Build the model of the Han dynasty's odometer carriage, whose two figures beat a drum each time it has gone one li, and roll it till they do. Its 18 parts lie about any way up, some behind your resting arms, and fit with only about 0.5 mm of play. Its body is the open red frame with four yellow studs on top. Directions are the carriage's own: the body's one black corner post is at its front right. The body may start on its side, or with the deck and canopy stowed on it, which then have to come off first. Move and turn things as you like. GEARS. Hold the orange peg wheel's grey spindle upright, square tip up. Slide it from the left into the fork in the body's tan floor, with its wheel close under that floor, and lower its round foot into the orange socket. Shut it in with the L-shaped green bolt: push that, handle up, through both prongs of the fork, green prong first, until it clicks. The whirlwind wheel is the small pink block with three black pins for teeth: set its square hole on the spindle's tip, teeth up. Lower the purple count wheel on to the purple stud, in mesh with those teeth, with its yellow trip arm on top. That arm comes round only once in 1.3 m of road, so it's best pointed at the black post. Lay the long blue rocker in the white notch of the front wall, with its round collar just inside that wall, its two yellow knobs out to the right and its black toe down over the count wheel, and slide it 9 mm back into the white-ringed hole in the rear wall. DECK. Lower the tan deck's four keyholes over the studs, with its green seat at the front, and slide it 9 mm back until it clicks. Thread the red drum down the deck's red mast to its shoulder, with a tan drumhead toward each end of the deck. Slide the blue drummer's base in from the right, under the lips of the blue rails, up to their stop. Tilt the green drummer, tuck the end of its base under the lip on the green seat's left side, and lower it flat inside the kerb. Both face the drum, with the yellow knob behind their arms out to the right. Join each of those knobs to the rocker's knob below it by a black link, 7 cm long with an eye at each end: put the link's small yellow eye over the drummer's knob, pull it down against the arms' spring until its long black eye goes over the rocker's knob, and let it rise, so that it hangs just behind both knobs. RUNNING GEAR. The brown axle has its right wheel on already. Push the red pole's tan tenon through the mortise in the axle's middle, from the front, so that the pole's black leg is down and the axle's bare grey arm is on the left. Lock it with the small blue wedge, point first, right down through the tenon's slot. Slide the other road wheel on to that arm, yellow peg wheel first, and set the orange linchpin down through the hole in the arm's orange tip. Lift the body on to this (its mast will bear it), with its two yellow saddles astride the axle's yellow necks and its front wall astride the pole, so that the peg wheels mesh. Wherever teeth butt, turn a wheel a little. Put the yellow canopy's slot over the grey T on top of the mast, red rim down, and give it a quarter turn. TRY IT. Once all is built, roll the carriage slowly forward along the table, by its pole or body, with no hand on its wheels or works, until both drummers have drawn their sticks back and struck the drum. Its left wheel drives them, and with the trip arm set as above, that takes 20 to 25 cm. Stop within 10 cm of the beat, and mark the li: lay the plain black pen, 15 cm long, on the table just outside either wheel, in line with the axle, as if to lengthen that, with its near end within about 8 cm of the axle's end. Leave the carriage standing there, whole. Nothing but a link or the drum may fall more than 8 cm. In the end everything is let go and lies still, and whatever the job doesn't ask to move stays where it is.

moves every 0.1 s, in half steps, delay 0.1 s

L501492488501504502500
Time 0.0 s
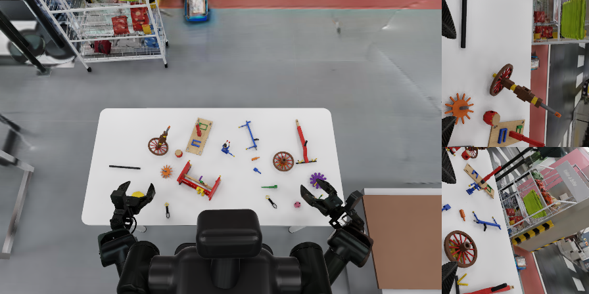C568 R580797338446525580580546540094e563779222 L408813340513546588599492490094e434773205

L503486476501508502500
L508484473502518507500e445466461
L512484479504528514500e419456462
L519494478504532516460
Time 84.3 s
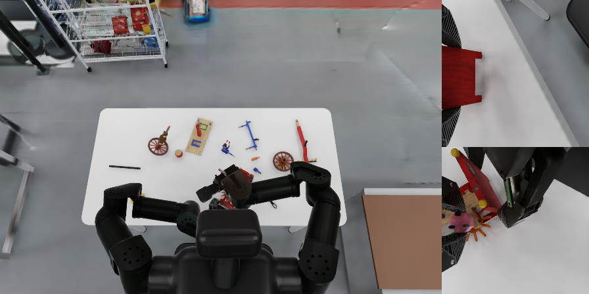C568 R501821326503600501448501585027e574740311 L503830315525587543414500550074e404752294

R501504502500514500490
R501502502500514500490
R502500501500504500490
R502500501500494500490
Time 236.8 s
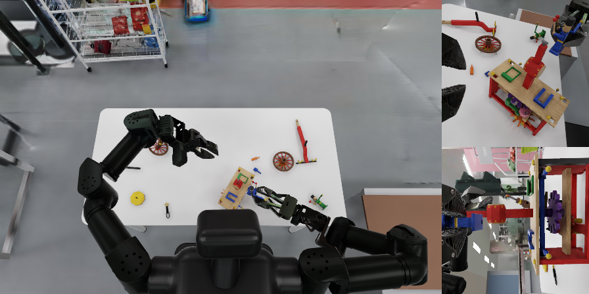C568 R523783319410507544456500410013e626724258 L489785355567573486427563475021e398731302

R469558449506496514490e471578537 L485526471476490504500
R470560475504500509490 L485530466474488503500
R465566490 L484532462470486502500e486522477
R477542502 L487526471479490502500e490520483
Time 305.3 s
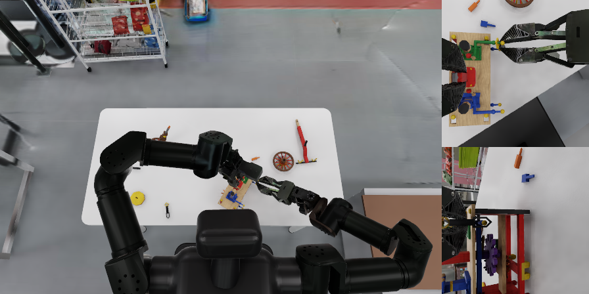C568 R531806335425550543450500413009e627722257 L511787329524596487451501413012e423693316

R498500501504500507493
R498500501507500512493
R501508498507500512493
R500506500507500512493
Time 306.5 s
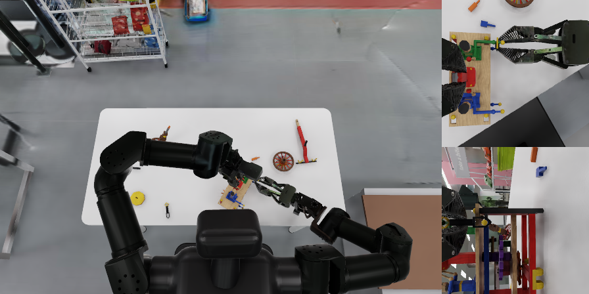C568 R529806336416522549450500413009e623734259 L511787329524596487451501413012e423693316

R500502500504500507493
R500500500
R502494501
R502490501
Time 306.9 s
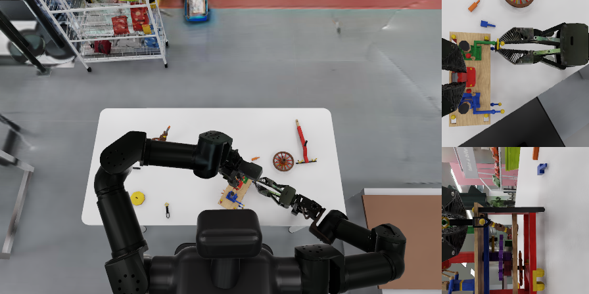C568 R529806336415517549450500413009e622738259 L511787329524596487451501413012e423693316

R501494502
R501496504
R501496504
R501496504
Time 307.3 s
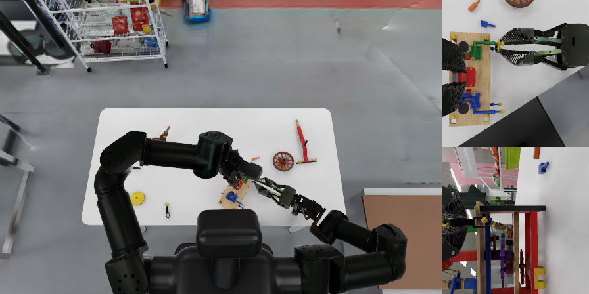C568 R529805335414517549450500413009e622737259 L511787329524596487451501413012e423693316

R503498505
R503498505
R503498503
hold
hold
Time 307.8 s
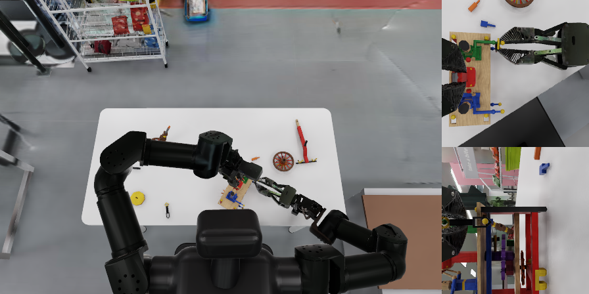C568 R529805336415517549450500413009e622737259 L511787329524596487451501413012e423693316

hold
hold
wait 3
R500500500500500500514
R500500500500500500511
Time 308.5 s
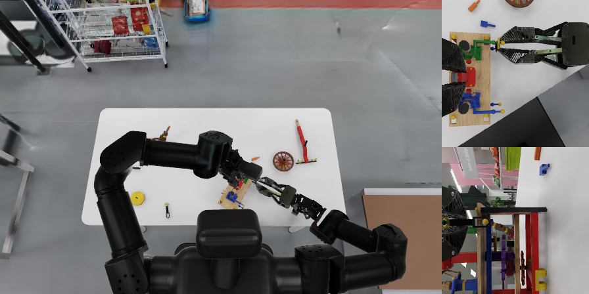C568 R529805336415517549450500413009e622737259 L511787329524596487451501413012e423693316

R500500500500500500509
hold
hold
hold
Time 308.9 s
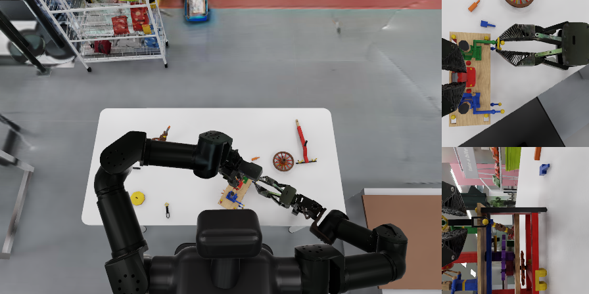C568 R529805336415517549450500413018e623737259 L511787329524596487451501413012e423694316

hold
R507498496 L500500500500500500514
R513496491 L500500500500500500514
R523496486 L498492501500500500512
R529498479 L499478504500500500505
R534500476 L498468506
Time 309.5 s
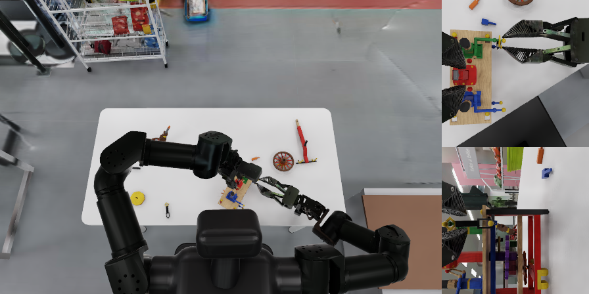C568 R533803334415517549450501413018e624734257 L510786328523596487451500413024e423693316

R534500476 L498468508
R529500479 L498470508
R516502488 L501480504
R506506493 L501480504
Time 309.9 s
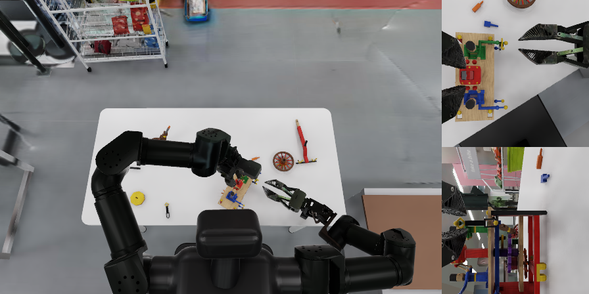C568 R538802331415517549450501413018e625732256 L510782329523596487451500413024e421691315

R501504496 L499478504
R501504496 L498476506
R499504496 L501480504
R499504496 L501480502
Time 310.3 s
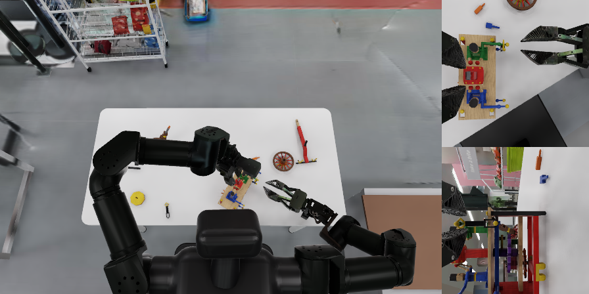C568 R539803331415517549450501413018e625732255 L509779330523597487451500413024e421689315

R501504496 L501480502
L501480504e492500498
L501484502
L504490501
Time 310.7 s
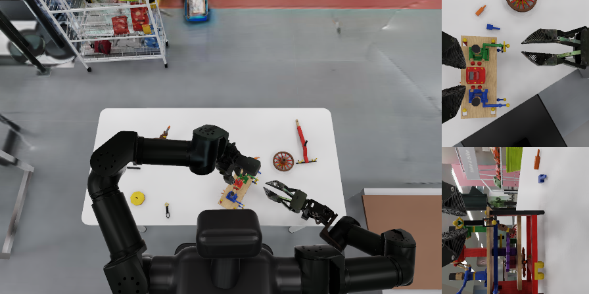C568 R539803331415517549450501413018e625732255 L508777330523596487451500413024e420688314

L504494501
L502496501
L502496501
L502496501
L502496501
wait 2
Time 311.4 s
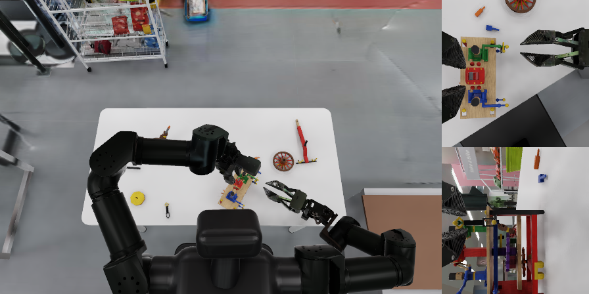C568 R539803331415517549450500413018e625732255 L509776330523596487451500413024e419688314

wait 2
L489484501500502500500
L480468503502504501500
L457474496506514502500
L440488485507522504500
L446498485503518503500
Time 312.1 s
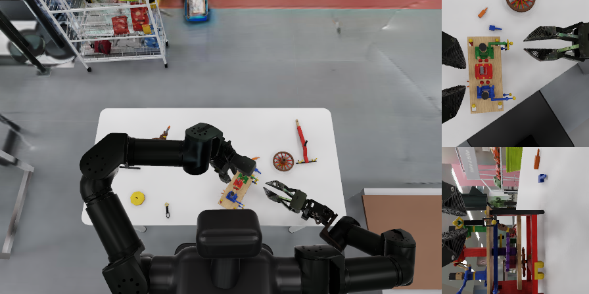C568 R539803331415517549450500413018e625732255 L502772329521597488445502417024e414686311

L449510483503516503505
L442522479505518504505
L439526474505518506500e448518477
L439528474503518505500e449522475
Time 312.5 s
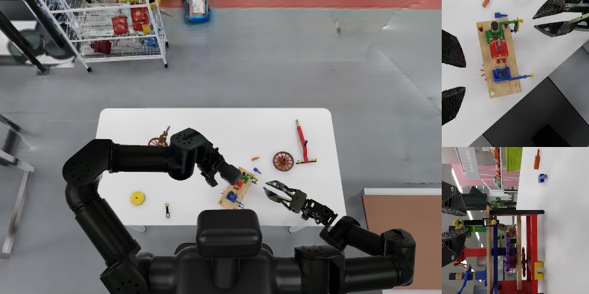C568 R539803331415517549450500413018e625732255 L489774326516598489434503425028e403686306

L442532471503520503500
L443534473503518503500
L443534473503518503500
L441536473503518505500
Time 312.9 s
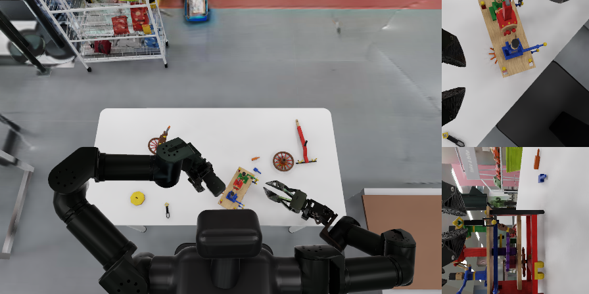C568 R539803331415517549450500413018e625732255 L479780322514599490425504434029e395689301

L444536471503516505500
L446538472503516503500e456530464
L443540473501516502500e455534460
L446540470499516502500
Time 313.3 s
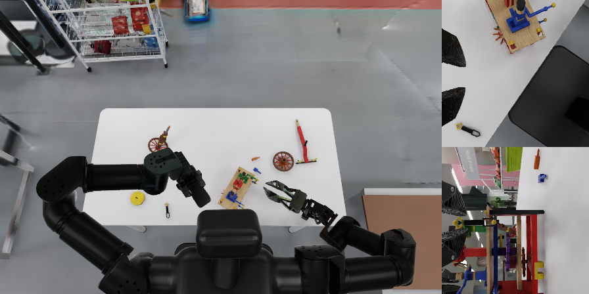C568 R539803331415517549450500413018e625732255 L468787318510599493417504444029e386693294

L448542472501516502500
L446544472503516505500
L448540472503514505500
L450542471501516502500
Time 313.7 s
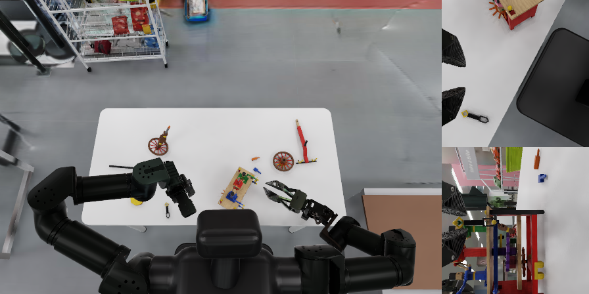C568 R539803331415517549450500413018e625732255 L457795313507600494411503454029e379698286

L448544472501516502500
L449544475501514502500
L453546476503514503500e476536454
L453550476503516503500e478538454
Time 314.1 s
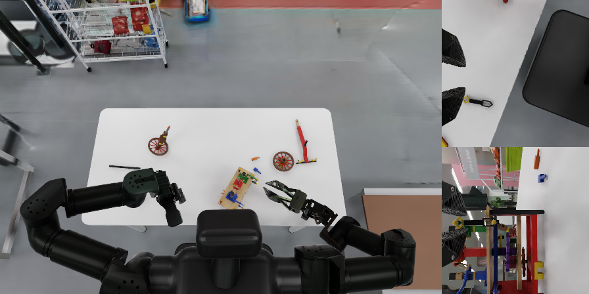C568 R539803331415517549450500413018e625732255 L447803309504600497407503465029e373703277

L456548473501514502500
L462544479501512502500
L472538482499510502500
L477534485499508502500
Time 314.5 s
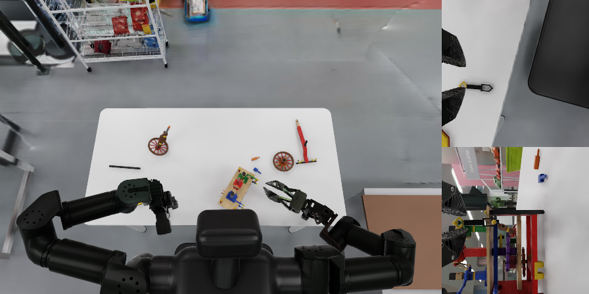C568 R539803331415517549450500413018e625732255 L438812305502600499403501474029e370709269

L482528489502508501500
L488518490
L494516492
L495516496
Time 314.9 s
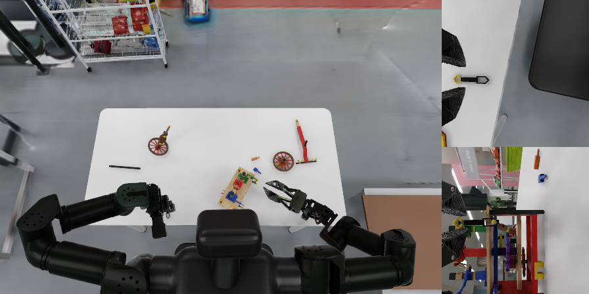C568 R539803331415517549450500413018e625732255 L435817304501600500402501478029e369710268

L495518494498502501500
L497516497
L497516497500502500500
L495516494
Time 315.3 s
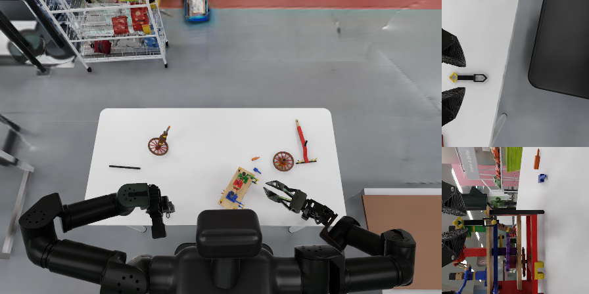C568 R539803331415517549450500413018e625732255 L434820304501600500402500479029e370710269

L497512495
L499506498
hold
hold
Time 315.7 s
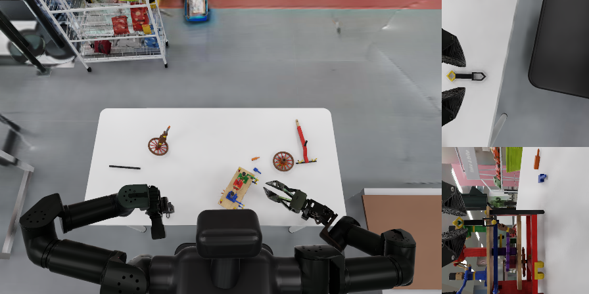C568 R539803331415517549450500413018e625732255 L434821303501600500402501479029e370711269

hold
L501518498500502500500
L501532498
L499542496
L499540498
L499534498
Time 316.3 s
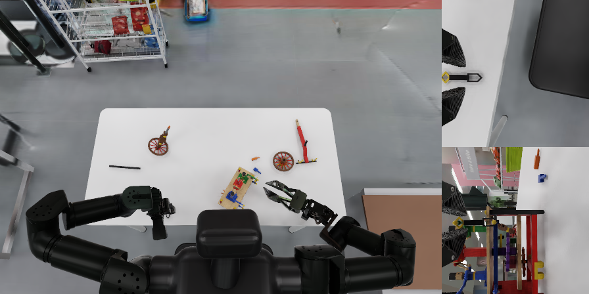C568 R539803331415517549450500413018e625732255 L434828303501600500402501480029e371712273

L499518498
L499516498
L500516500
L501518498
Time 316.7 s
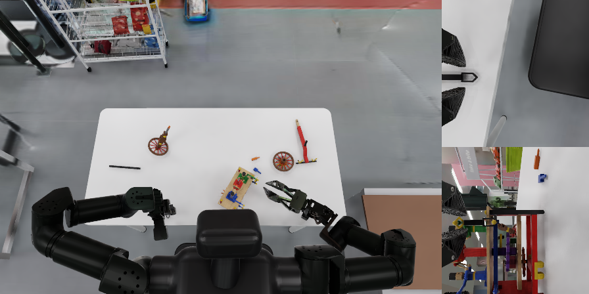C568 R539803331415517549450500413018e625732255 L434832303501600500402501480029e373713276

L500516500
L498512499
L498510499
L501512498
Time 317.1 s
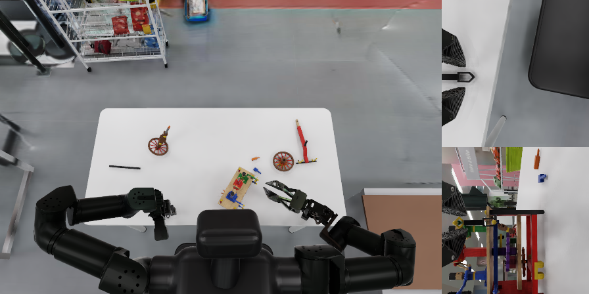C568 R539803331415517549450500413018e625732255 L434835303501600500402501480029e374713277

L501510498
L500506500500502500471
L500502500500500500471
L500500500500500500480
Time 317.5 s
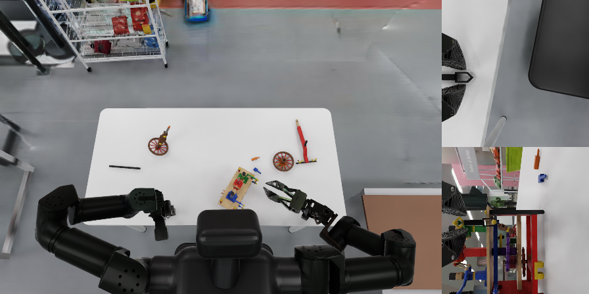C568 R539803331415517549450500413018e625732255 L434836303501600500402501481017e374714278

L501500498500500500487
L501500498500500500487
L501500498500500500487
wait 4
R514492494498498501500 L498496499
R529486487493496502500 L498490499
R527472501485490502500 L501480502
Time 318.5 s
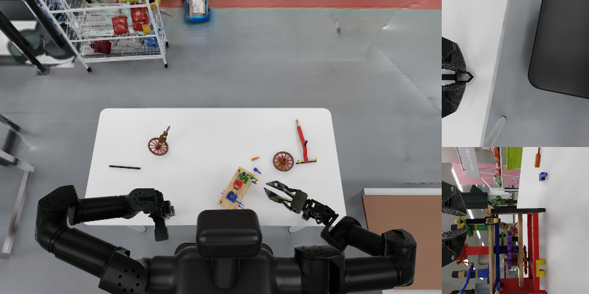C568 R540802330414517548451499413018e625730255 L434836303501600500402501480014e374714278

R511460513480484505500 L501474502
R491442539479482508505 L504464507501502498490
R477442550477480508505 L507456510504504495490
R464434560478480510500 L517448521510510486490
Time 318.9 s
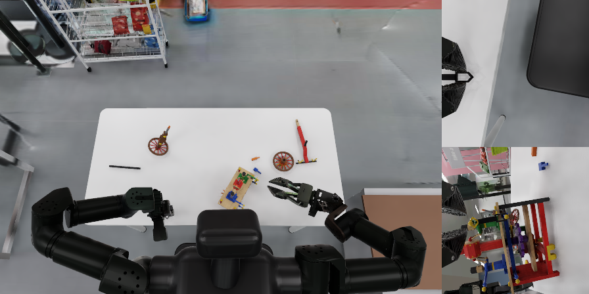C568 R541796332408521534462481409020e627725256 L434830302501600500402501481014e372712274

R457436563478480510500 L524444526514514479490
R450438565477480508500 L531444536515516475490
R447438568477480508500 L536446540518518474490
R447442562481482509500 L532454540517518476490
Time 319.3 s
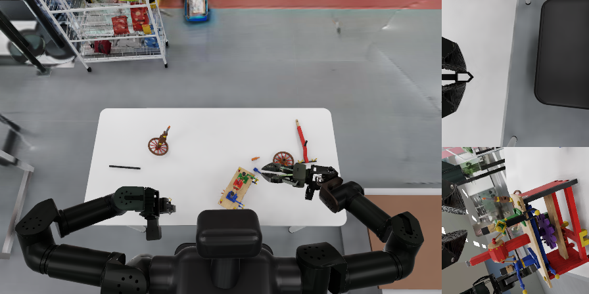C568 R532786343403520515478461410022e624727265 L439820307517598507402517493014e368712264

R449452554483484508500 L527462537515514477490
R461462543486488506500 L522470533511512482490
R455464541486488506500 L525468534514514481490
R447470539484486506500 L535462539517516478490
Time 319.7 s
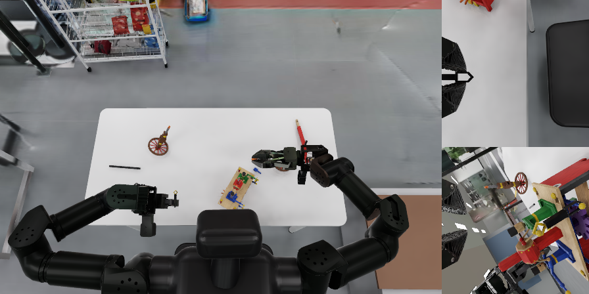C568 R523778352401516502490448415022e617732278 L446813313533593513406533506014e367712259

R461476526491490504500 L521474527510510486490
R470486516 L521476529511512484490
R470494510496498501500e481516515 L534470535515516477490
R474494505e484516512 L537464544515518475490
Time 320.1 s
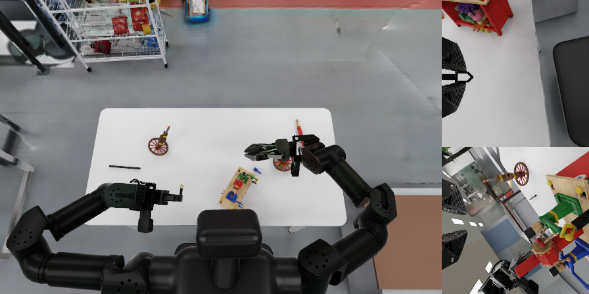C568 R514774356401514494497442419022e611734287 L453807319550585518414546520014e367711259

R493496504 L540464543516520473490
R503500503 L539466545518520474490
L540470543517518476490
L542470541515518475490
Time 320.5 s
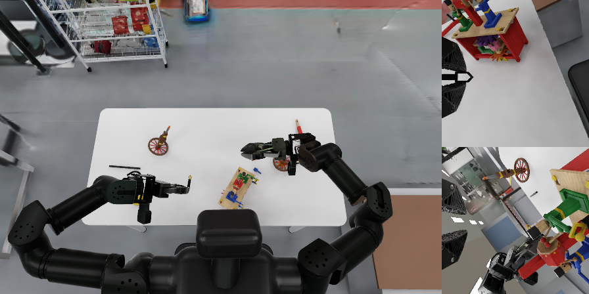C568 R512774356401513494497442419022e610736288 L461800326566573519426557536014e368710263

L543472539515518475490e511506534
L541474539515518475490e512512537
L545472540516518473490
L545472540516520473490
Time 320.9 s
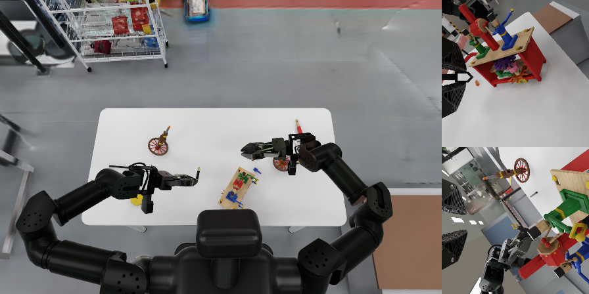C568 R512774356401513494497442419022e610736288 L471793335582554516447565554014e371711272

L543476537515520475490
L545478540515518475490
L545476538516518473490
L548478537516518473490
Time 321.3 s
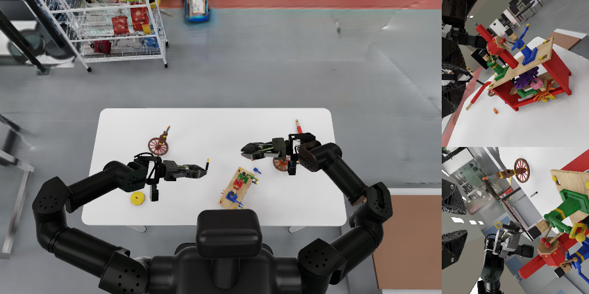C568 R512774356401513494497442419022e610736288 L481787342593535508469567568014e377713283

L548480537515518475490
L549482533515518475490
L545484532514516479490
L531492521510512486490
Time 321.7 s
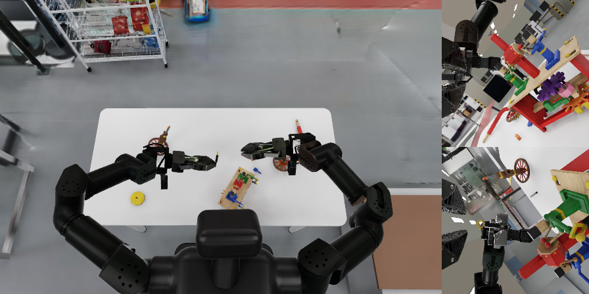C568 R513774356401513494497442419022e610736288 L490783348598520500487563576014e384717292

L527492516508508488490e527530522
L525492514508508488490e524530517
L526492512507508490490
L520492510505506491490
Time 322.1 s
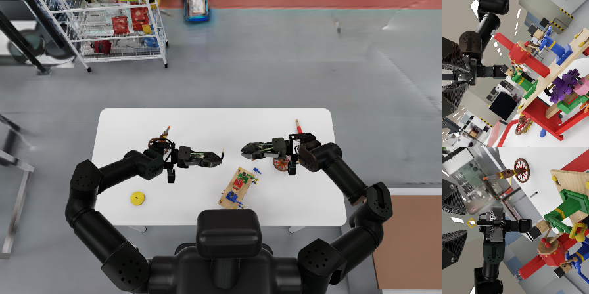C568 R513774356401513494497442419022e610736288 L495782351599511494498559580014e390723298

L517494507504504495490
L515498504
L515496504
L515496504501502498490
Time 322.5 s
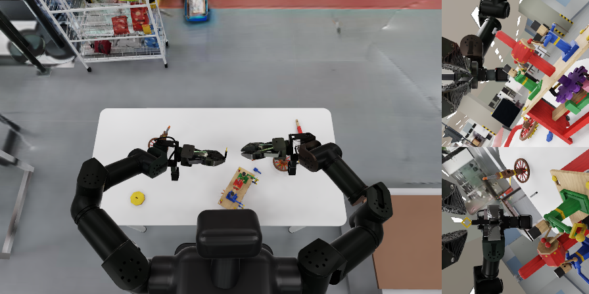C568 R513774356401513494497442419022e610736288 L498781351599508492502558582014e393725300

L515494504
L513496504501500496490
L508496502
L504498501
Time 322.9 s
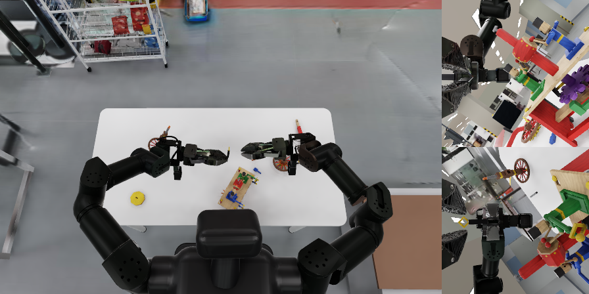C568 R513774356401513494497442419022e610736288 L501781352599507491503557582014e394725301

L501496502
L501496502
L501496502
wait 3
R486502498501500498500
R471504498503502497500
R460504495
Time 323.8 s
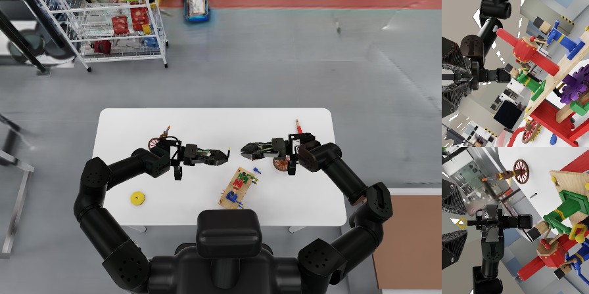C568 R511774357401514495496442419022e610736288 L501781352599507491503557582014e394726301

R462504493
R468502495
R480500498
R482500497
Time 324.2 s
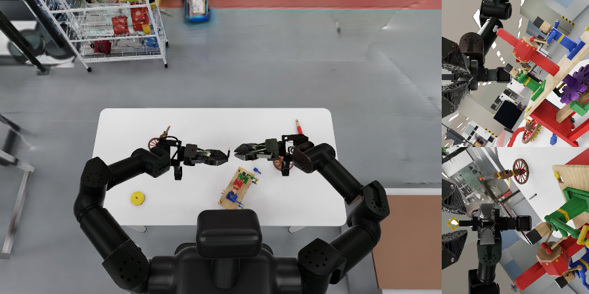C568 R505775356401515495495443418022e608737289 L501781352599507491503557582014e394726301

R482502499
R480502496
R480502496
R487500496
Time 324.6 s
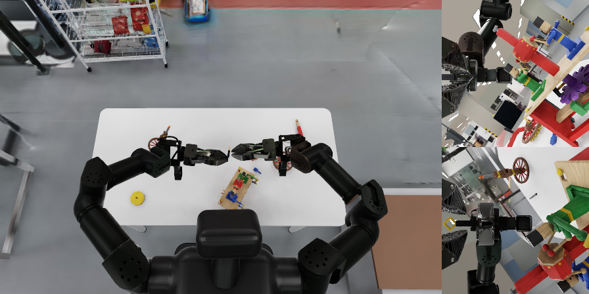C568 R502776356401515495495443418022e607738290 L501781352599507491503557582014e394726301

R487500496
R484502498
R486502498
R490500497498498501478
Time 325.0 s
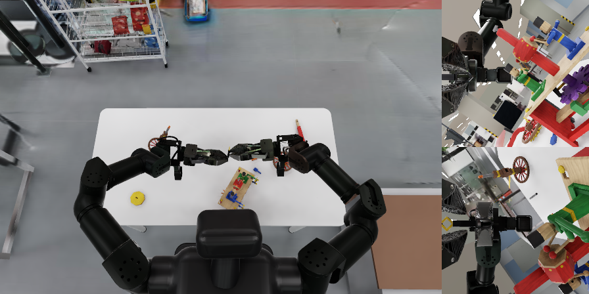C568 R501776356401515495495443418022e606738290 L501781352599507491503557582014e394726301

R496500499498500501478
R497500497499500502485
R498500499500500500493
R498500499500500500493
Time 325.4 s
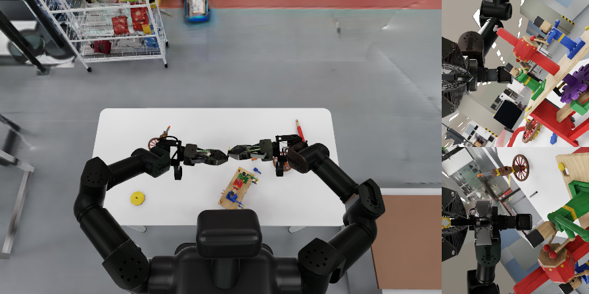C568 R500776356401514495496443418008e606739290 L501781352599507492503557582014e394726301

R498500499500500500493
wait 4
L501500498500500500514
L501500498500500500509
L502500499500500500507
L499502502
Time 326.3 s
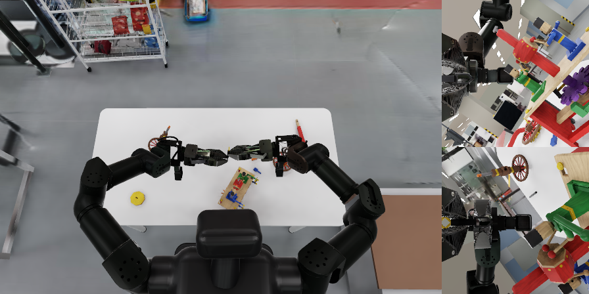C568 R500776355401515495496442418008e606739290 L501781352599506491504557582022e394725301

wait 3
L491500502
L485500502
L476500504
L472500502
L468500501
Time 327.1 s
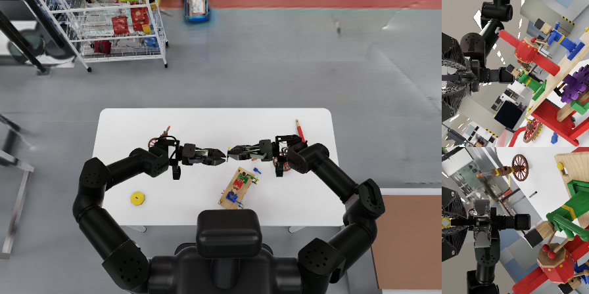C568 R500776355401515495496442418008e606739290 L498780352599506491503557582022e393725300

L468500501
L475500501
L481502501
L484502499
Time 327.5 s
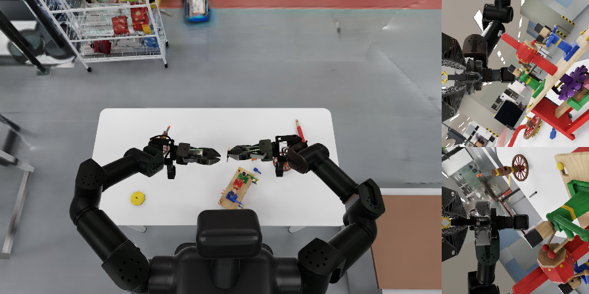C568 R500776355401515495496442418008e606739290 L493780353599506492503557582022e391724299

L481502501
L481500501
L481500501
L484500499
